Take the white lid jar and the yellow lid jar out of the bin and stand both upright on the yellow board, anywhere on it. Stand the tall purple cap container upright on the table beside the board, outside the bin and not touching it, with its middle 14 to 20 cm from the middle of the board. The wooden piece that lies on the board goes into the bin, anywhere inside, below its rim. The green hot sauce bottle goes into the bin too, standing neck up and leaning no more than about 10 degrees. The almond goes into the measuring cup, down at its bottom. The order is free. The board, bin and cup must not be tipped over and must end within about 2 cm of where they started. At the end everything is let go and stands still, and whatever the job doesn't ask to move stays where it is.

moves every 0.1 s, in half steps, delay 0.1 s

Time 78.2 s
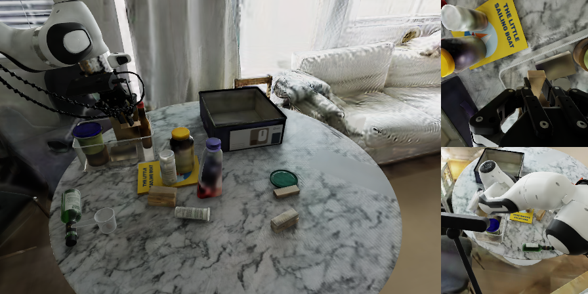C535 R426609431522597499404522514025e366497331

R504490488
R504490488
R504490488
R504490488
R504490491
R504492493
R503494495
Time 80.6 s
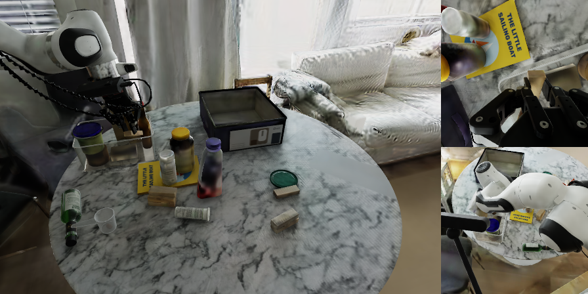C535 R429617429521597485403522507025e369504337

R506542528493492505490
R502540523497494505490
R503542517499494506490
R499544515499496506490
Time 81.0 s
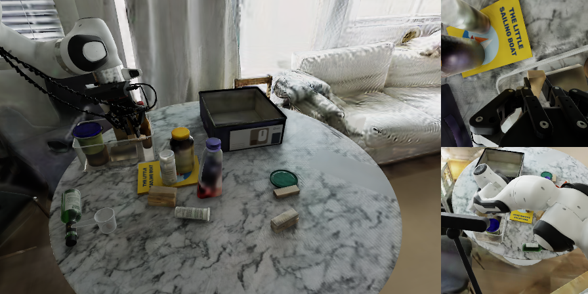C535 R429621431521596483403522505025e370508341

R501536516500496504490
R501534516502496505490
R501534516502496505490
R501534516502496505490
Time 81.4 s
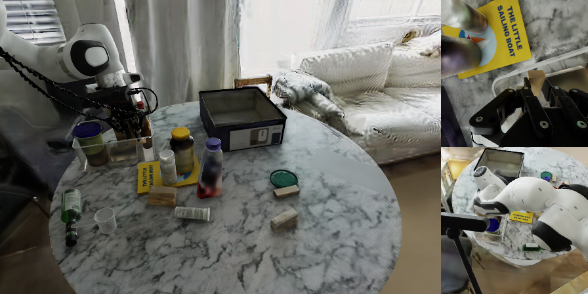C535 R429624431521596482403522504025e370510342

R503536517503496504490
R503532517503496504490
R503526517504496504490
R502522519504496504490
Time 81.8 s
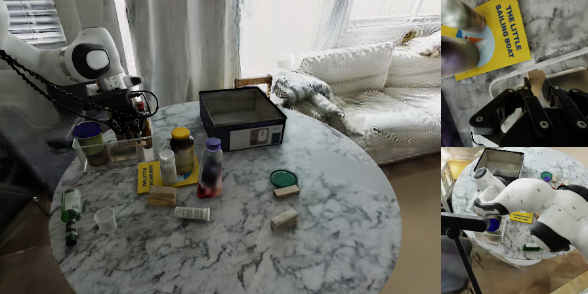C535 R429626430521596481403522504025e370511343

R502520519504496504490
R500518518504496504490
R500518518504496504490
R500518518504496504490
R500518518504496504490
R500518518504496504490
R503516517503496504490
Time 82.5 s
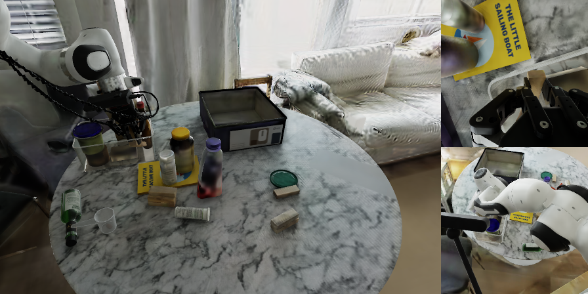C535 R429627431520596482402521504025e371512343

R503512513
R502506510
R501502507
R499498506
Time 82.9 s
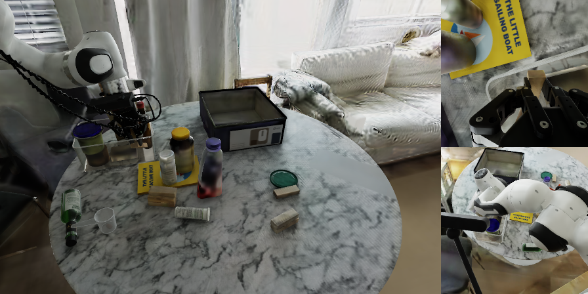C535 R430629432519597482402520503025e371513344

R499498506
R497498505
R498498504
hold
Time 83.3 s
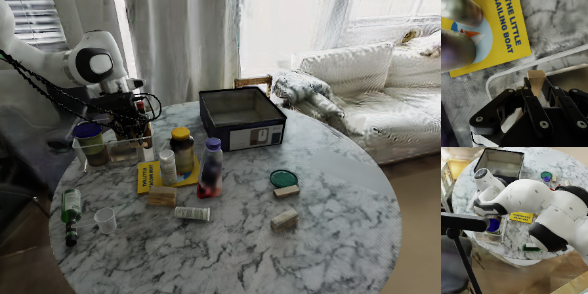C535 R430628432519597483402520503025e371513344

hold
R499500502500500500514
R499500502500500500510
R500500500500500500510
hold
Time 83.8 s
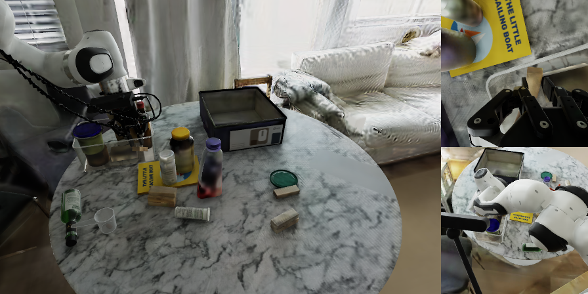C535 R430628433519597483402520503035e371513344

hold
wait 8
R500478500
R500456500
R498412490
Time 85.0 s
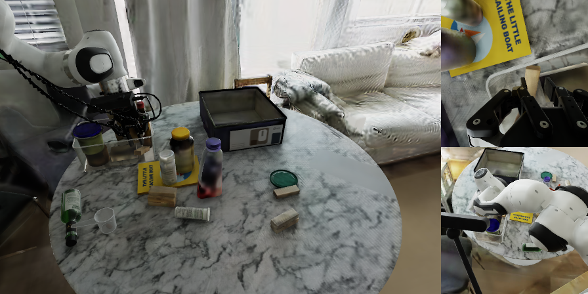C535 R430628434519597484402520503034e371512344

R496372478
R492374453506522510500
R488390434513542518500
R483432413519566530500
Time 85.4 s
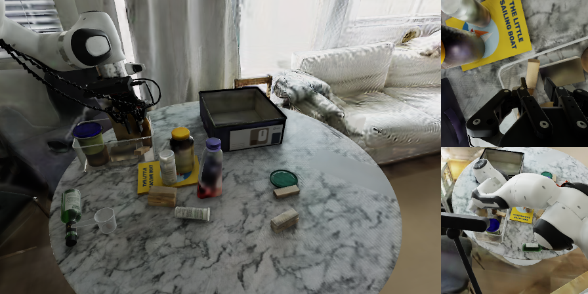C535 R430613433515598487402516510034e372506339

R477466399521580535500
R473492388521588539500
R470504386521592539500
R464508384519594538500
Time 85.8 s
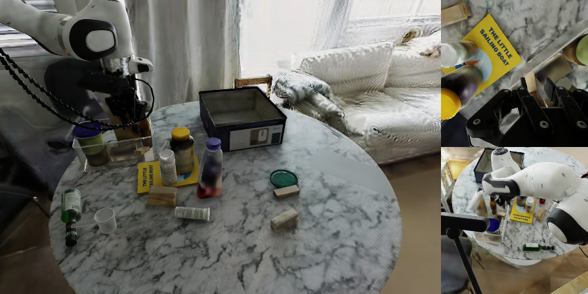C535 R430609424495600495410498544034e375498331

R460508384516594539500
R453506383513594540500
R448504385512596539500
R444504385507596539500
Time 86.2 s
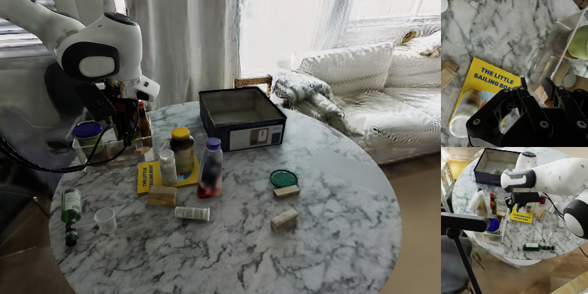C535 R427613409474596514447474581034e377490320

R441502386504596542500
R436502387501594543500
R436502387501594543500
R430502389498594544500
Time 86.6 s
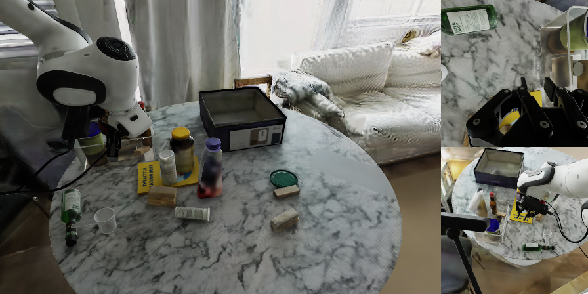C535 R422615396466589531496465594034e378484309

R425504391496594545500
R421502394495594547500
R419502394495594547500
R419502394493594546500
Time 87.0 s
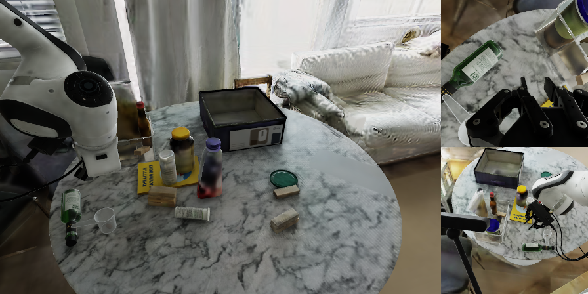C535 R416618386465582545540469586034e377481300

R419502394493594546500
R421506403493590546500
R422512410492586543500
R436520432493560532500
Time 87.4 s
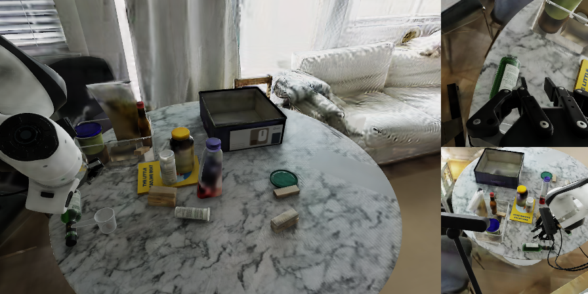C535 R408621372475576560584486553034e374478290

R447530453495534520500
R462522472496516512500
R473514482496506507500
R478510487496502504500
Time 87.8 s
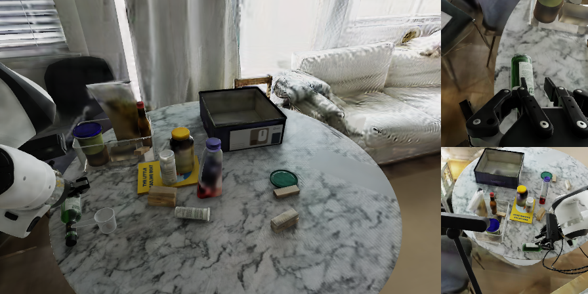C535 R404623368478575563591493540034e374477287

R478510487
R478510487
R478510487
R478510487
R478510487
R479508487
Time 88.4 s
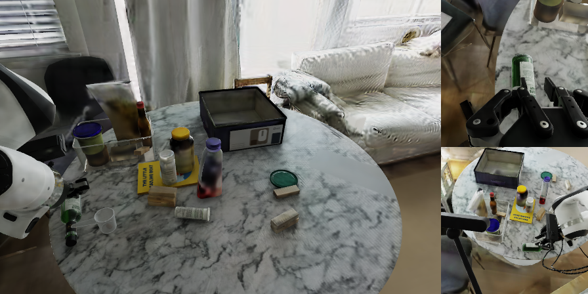C535 R403624367478575563591493540034e374477287

R487506491
R494502495
hold
hold
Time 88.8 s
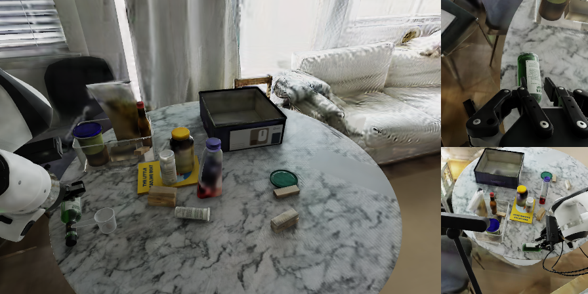C535 R402625366477575562591494541034e373477287

hold
hold
hold
hold
hold
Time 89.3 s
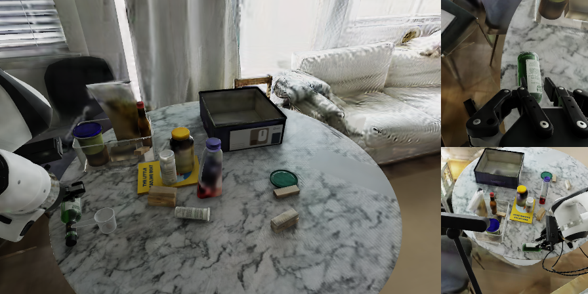C535 R402625366477576561591495540034e373477287

hold
hold
hold
R500496500500500500530
R500496500500500500530
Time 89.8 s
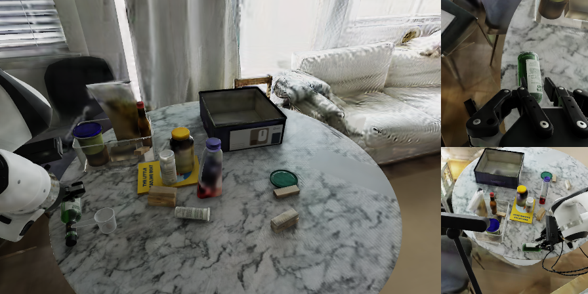C535 R402625366477576561592495540036e373477287

R498496499500500500528
R498496499500500500518
R498496499502498501509
R497496501
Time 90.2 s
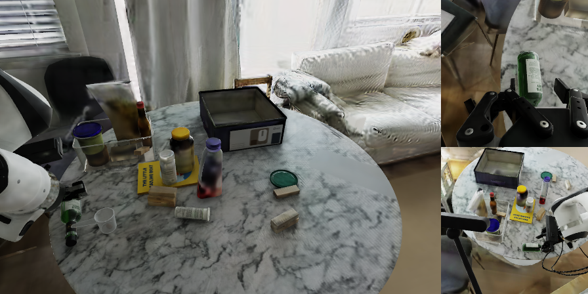C535 R402625366477576561592495540064e373477287

R499496502
R499496502
R499496502
R499496502
R499496502
R499496502
R499518502
R499536502
R502544501
R509556500
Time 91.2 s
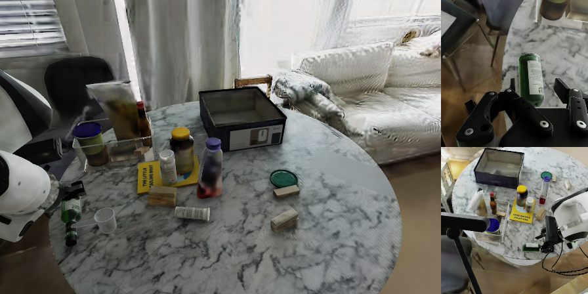C535 R400626366476575562591496540064e374477289

R514556503
R520554505500498496500
R521548506
R521540506
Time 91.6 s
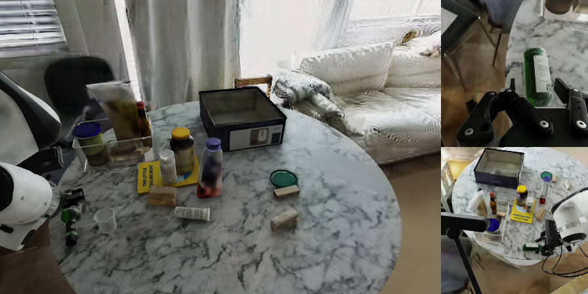C535 R399631366475575561591497541064e375479295

R521536506
R521534506
R521534506
R521534506
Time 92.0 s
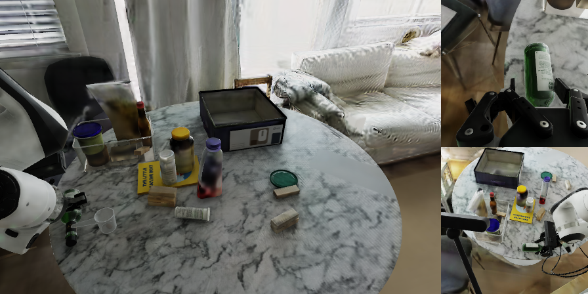C535 R400634366475575561591497542064e376480299

R521530506
R520524505
R521520504
R518516504
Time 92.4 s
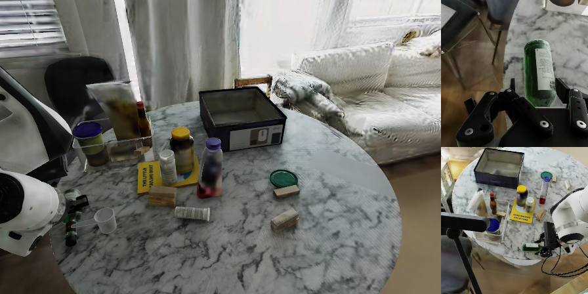C535 R400636366475575561591497542064e376481302

R518516504
R518514504
R518514504
R518514504
R518514504
R518514504
R517514502
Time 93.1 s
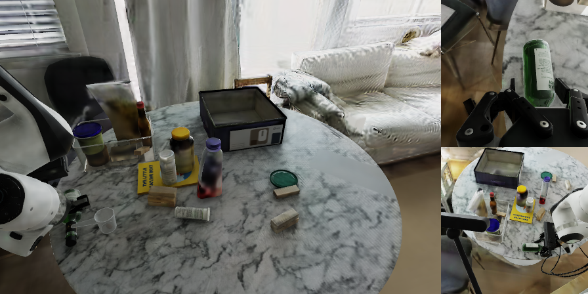C535 R401636366476575561591496541064e376481303

R511512501
R506508501
R502504501
hold
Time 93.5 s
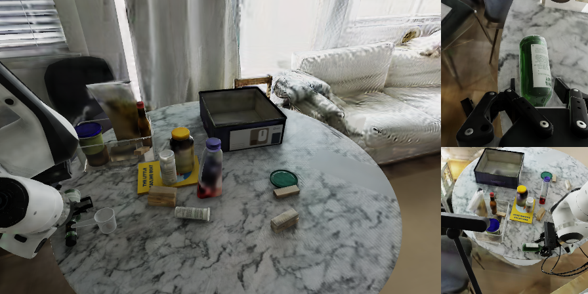C535 R402638366476575561591495541064e377482305

hold
hold
hold
R500498500500500500460
R500498500500500500460
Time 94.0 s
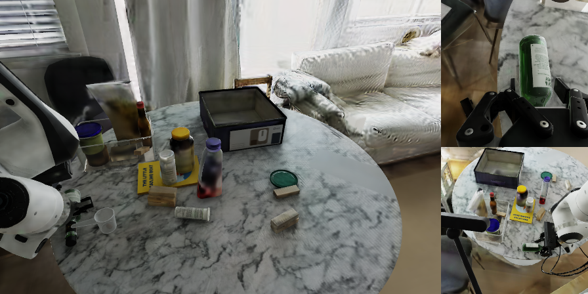C535 R402638366476575561591495541062e377482306

R500498500500500500460
R500498500500500500460
R500500500500500500460
R500500500500500500460
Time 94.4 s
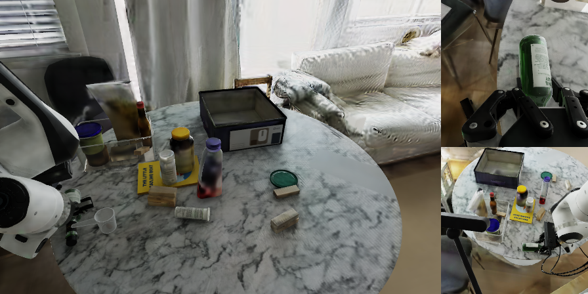C535 R402638367476575561591495541047e377482306

R500500500500500500460
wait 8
R486498493
R470496485
R457488483
R444478479
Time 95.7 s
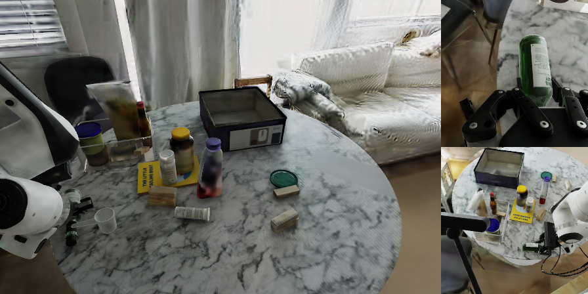C535 R402638366477575562591494541047e377482305

R437448487
R441416497
R451390513
R457372523
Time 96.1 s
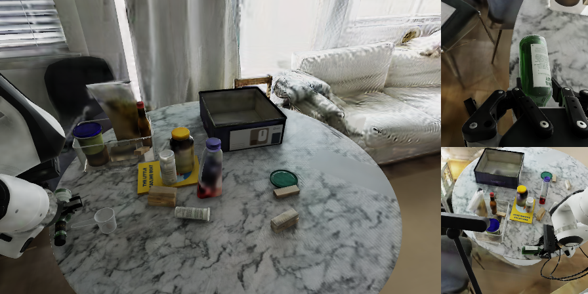C535 R395633366477576561591495542047e374480297

R465382521
R470398514
R477430502
R481458493
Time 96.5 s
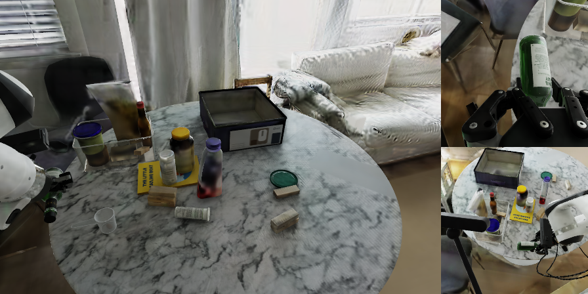C535 R393620371477575562591494542047e371476283

R483476489
R486486488
R487488491
R488488492
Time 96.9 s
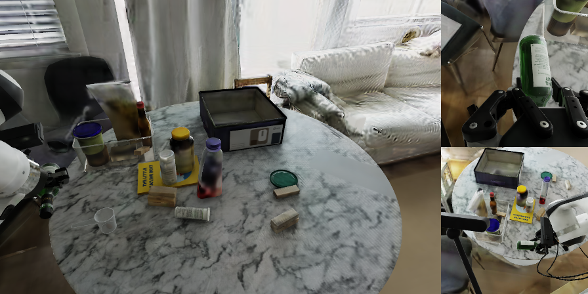C535 R392618370476574562591494541047e370476279

R489488495
R489488495
R489486495
R489486495
R489486495
R489486495
R489486495
R488486496
R490490497
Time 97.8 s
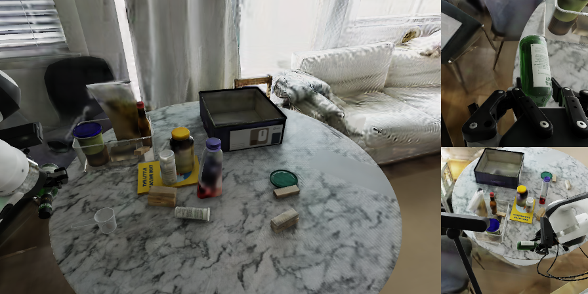C535 R392618370476575561591494542047e370476278

R495494497
R497498496
hold
hold
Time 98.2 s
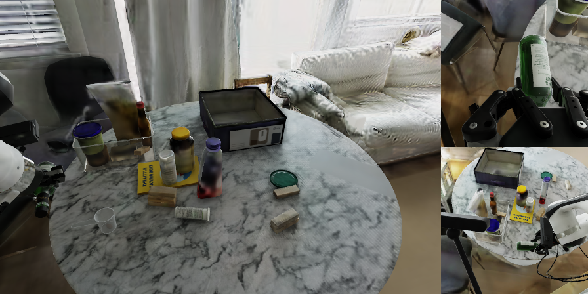C535 R391617370476575562591494542047e370476276

hold
hold
R504480504499498497490
R511460510500494496490
R524448523510472480490
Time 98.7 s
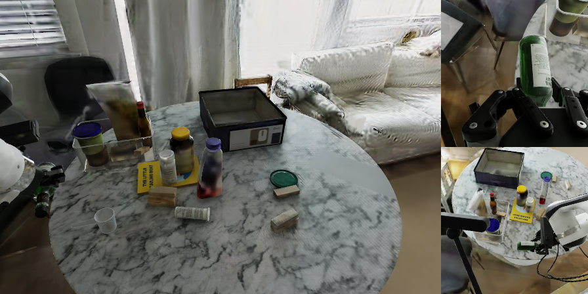C535 R391616370476576560590494543047e369476274

R537446538517454466490
R552450548523442458490
R564460555524436452490
R570468557525430450490
